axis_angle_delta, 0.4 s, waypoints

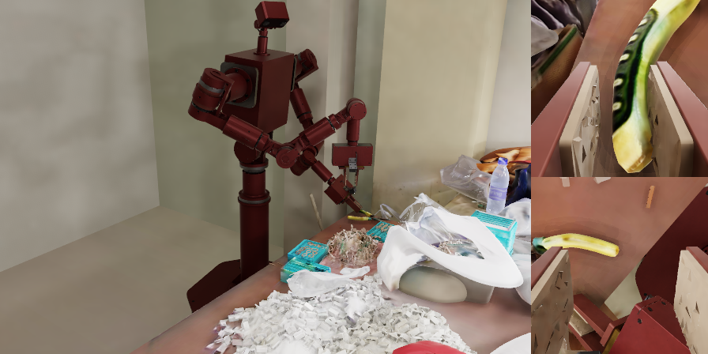R 463 -110 182, 1 -1 -100, -90 -43 0, 33. L 460 16 26, 76 3 -65, 4 -100 0, 15. Base. Head -34 57. Camera 1002 -1877 863, -42 84 -34, 89 45 0

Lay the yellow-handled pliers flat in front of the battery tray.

right position: 0.0 0.0 0.0; gripper: 3.2
left position: -0.2 -0.1 -0.5; rotation: 0.03 0.12 0.99 0.4; gripper: 3.7
base: 0.0 0.0 0.0
head: 0.1 0.0
